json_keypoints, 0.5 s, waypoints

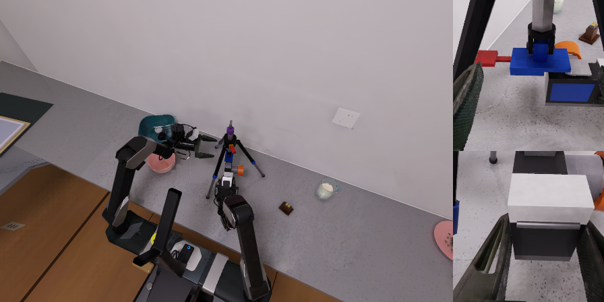R 377 -48 116, 93 30 -21, 31 -95 -1, 42. L 447 66 216, 31 -95 -9, -95 -31 0, 85. Camera -161 -277 1152, 54 24 -81, 41 -91 0
{"right": {"points": [265.3, -84.3, 141.1, 367.4, -18.6, 116.0, 386.4, -77.4, 115.5]}, "left": {"points": [409.5, 180.0, 226.7, 396.8, 50.1, 216.0, 496.5, 82.8, 215.9]}}

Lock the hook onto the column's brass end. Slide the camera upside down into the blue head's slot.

{"right": {"points": [276.0, -79.5, 153.1, 384.4, -34.2, 126.8, 390.5, -53.3, 126.5]}, "left": {"points": [409.5, 180.7, 226.4, 396.3, 50.6, 215.7, 497.2, 83.7, 215.6]}}
